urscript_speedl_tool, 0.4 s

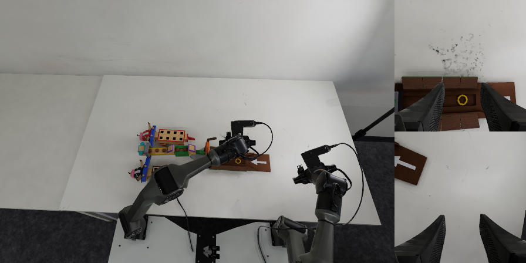R 418 797 267, 21 86 47, 91 -35 24, 41. L 166 843 414, 17 85 50, 98 -16 -7, 43. Camera 996, -1 88 48, 100 1 0

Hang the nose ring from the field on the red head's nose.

speedl(in_tool([0.000, 0.000, 0.001, 0.00, 0.00, 0.00]), a=5) # right
rq_move(149) # right
speedl(in_tool([-0.083, 0.039, 0.069, 0.09, -0.06, 0.03]), a=5) # left
rq_move(146) # left
